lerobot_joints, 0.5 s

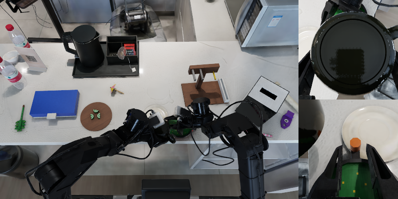R joints 22 130 -55 -33 49 -34, 365 -45 41, 14 88 -45, 98 -18 -5, 31. L joints -44 110 -56 -17 -15 13, 297 -13 127, 35 -70 -62, -90 -44 -1, 83. Camera 2 28 918, 48 1 -88, 1 -100 0
{"right_j1.pos": 21.9, "right_j2.pos": 130.2, "right_j3.pos": -55.0, "right_j4.pos": -33.2, "right_j5.pos": 49.1, "right_j6.pos": -33.6, "right_grip.pos": 31, "left_j1.pos": -44.2, "left_j2.pos": 109.7, "left_j3.pos": -55.5, "left_j4.pos": -16.6, "left_j5.pos": -14.9, "left_j6.pos": 13.4, "left_grip.pos": 82}

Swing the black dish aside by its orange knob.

{"right_j1.pos": 23.1, "right_j2.pos": 131.5, "right_j3.pos": -55.7, "right_j4.pos": -35.2, "right_j5.pos": 47.8, "right_j6.pos": -31.8, "right_grip.pos": 30, "left_j1.pos": -44.2, "left_j2.pos": 109.7, "left_j3.pos": -55.5, "left_j4.pos": -16.6, "left_j5.pos": -14.9, "left_j6.pos": 13.3, "left_grip.pos": 42}
